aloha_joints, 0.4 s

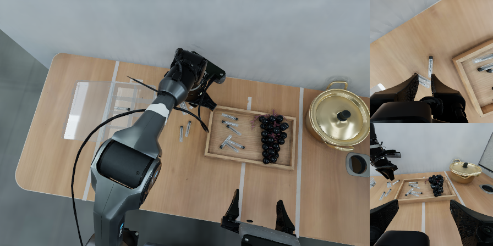R joints 1 8 0 -11 21 14, 180 -163 131, 92 -3 -39, -6 -100 -5, 99. L joints -17 126 -99 0 66 11, 435 42 46, 4 -2 -100, -44 -90 0, 25. Camera 165 8 750, 27 5 -96, 18 -98 0
[-0.293, 2.200, -1.733, 0.009, 1.153, 0.197, 0.25, 0.012, 0.143, -0.001, -0.188, 0.370, 0.252, 1.00]

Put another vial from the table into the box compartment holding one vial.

[-0.310, 2.218, -1.757, 0.008, 1.164, 0.224, 0.27, 0.012, 0.143, -0.001, -0.188, 0.370, 0.252, 1.00]
